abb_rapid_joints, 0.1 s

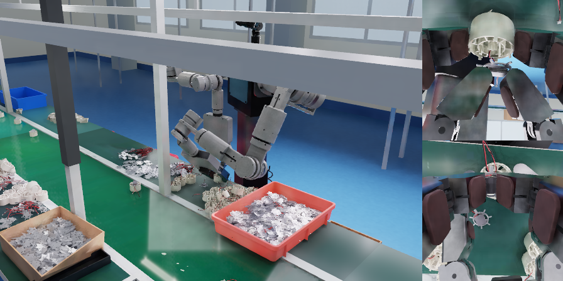R joints -11 112 2 -81 79 94 -106, 199 33 68, -1 1 -100, -46 89 2, 20. L joints -115 -87 144 -98 -70 101 -108, 193 34 22, -58 -40 -71, 57 -82 -1, 48. Camera 857 1739 889, -32 -88 -34, -94 34 0
T_ROB_R: MoveAbsJ [-11.0,112.5,2.5,-81.0,78.9,94.4,-106.4], vmax, fine, tool0;
T_ROB_R: g_MoveTo 19.6;
T_ROB_L: MoveAbsJ [-115.5,-86.7,143.7,-98.0,-69.5,100.9,-108.5], vmax, fine, tool0;
T_ROB_L: g_MoveTo 48.5;

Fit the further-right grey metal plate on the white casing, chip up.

T_ROB_R: MoveAbsJ [-11.9,112.4,2.9,-81.1,77.9,95.0,-106.7], vmax, fine, tool0;
T_ROB_L: g_MoveTo 47.9;
